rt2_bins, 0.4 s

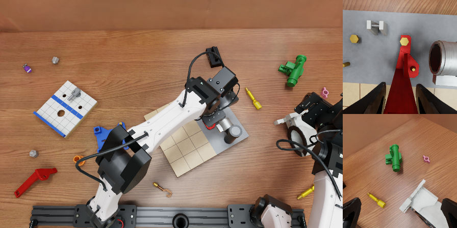R 286 -385 260, 74 -34 -58, -53 -82 -19, 94. L 318 -96 122, 15 -23 -96, -86 -51 -1, 35. Camera 25 33 888, 36 0 -93, 0 -100 0

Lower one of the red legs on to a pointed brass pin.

0 128 128 128 128 128 128 0 126 135 146 128 129 128 159
